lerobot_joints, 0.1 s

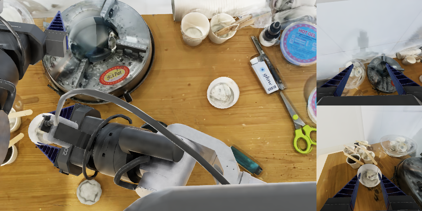R joints -23 -8 58 -87 -30 26 -107, 277 227 52, 30 85 -43, 94 -34 -1, 53. L joints -8 10 7 -138 15 84 93, 440 214 222, 80 -14 -58, -18 -98 -1, 103. Camera 148 19 880, 19 -1 -98, -5 -100 0
{"right_j1.pos": -23.1, "right_j2.pos": -8.1, "right_j3.pos": 57.5, "right_j4.pos": -87.2, "right_j5.pos": -29.8, "right_j6.pos": 26.2, "right_j7.pos": -107.3, "right_grip.pos": 52, "left_j1.pos": -8.4, "left_j2.pos": 9.7, "left_j3.pos": 6.7, "left_j4.pos": -137.7, "left_j5.pos": 15.4, "left_j6.pos": 83.6, "left_j7.pos": 92.7, "left_grip.pos": 100}

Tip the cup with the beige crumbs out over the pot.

{"right_j1.pos": -25.1, "right_j2.pos": -8.6, "right_j3.pos": 59.8, "right_j4.pos": -84.2, "right_j5.pos": -29.2, "right_j6.pos": 23.2, "right_j7.pos": -105.3, "right_grip.pos": 45, "left_j1.pos": -8.4, "left_j2.pos": 9.7, "left_j3.pos": 6.7, "left_j4.pos": -137.7, "left_j5.pos": 15.4, "left_j6.pos": 83.6, "left_j7.pos": 92.7, "left_grip.pos": 100}
